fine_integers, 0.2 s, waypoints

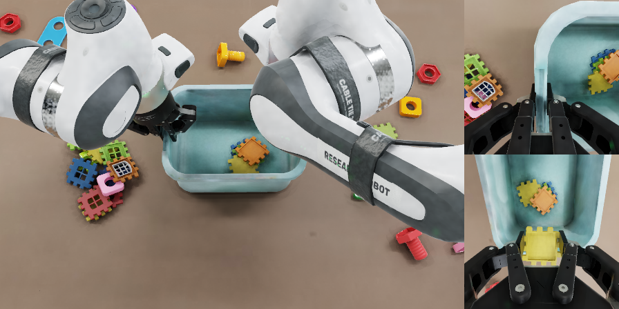R 498 -62 163, -2 6 -100, 100 3 -2, 50. L 489 130 101, 1 -12 -99, 7 -99 12, 14. Camera 150 0 856, 38 2 -93, 6 -100 1
49768,-6201,16333,-21563,-22111,-428,5039,48912,12995,10082,30189,1058,138,1432

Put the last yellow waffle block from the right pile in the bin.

50232,-2860,13785,-21810,-22508,39,3563,48908,12993,10081,30188,1052,139,12
